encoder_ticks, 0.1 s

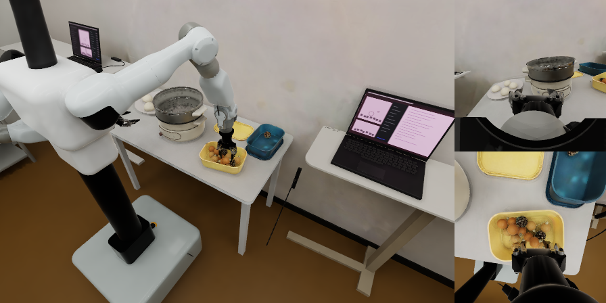R joints 51 64 -146 85 144 -27 -3, 467 -340 60, 0 0 -100, 21 -98 0, 59. L joints 109 -67 -27 -128 -5 6 -12, 354 215 178, 95 -8 -30, -13 -98 -14, 89. Camera -252 -836 913, 61 42 -68, 57 -82 0
2625,2779,386,3014,3688,1739,2012,59,3288,1287,1741,596,1987,2117,1916,89

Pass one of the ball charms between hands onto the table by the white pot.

2621,2780,385,3014,3689,1742,2014,52,3265,1304,1770,603,1993,2121,1946,89
